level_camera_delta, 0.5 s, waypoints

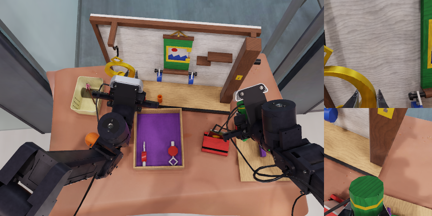R 208 662 241, -15 74 66, 95 -7 29, 26. L -87 636 347, 13 1 99, 98 16 -13, 17. Camera 813, -1 93 37, 100 1 0

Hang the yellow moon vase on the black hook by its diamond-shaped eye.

R500500500500500500474 L500497500502500499483
